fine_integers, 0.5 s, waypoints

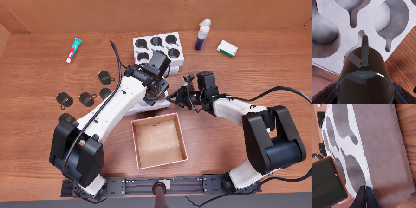R 345 -33 67, 21 82 -53, -10 -52 -85, 0. L 345 18 125, 21 -20 -96, 70 -65 29, 51. Camera 64 30 795, 33 -1 -94, -2 -100 0
34491,-3312,6707,-21162,2287,-1664,0,34493,1786,12508,26273,11454,1649,5056

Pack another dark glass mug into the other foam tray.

33602,-3651,5542,-21458,2644,-1281,0,34161,1288,12014,26414,11407,1493,3709
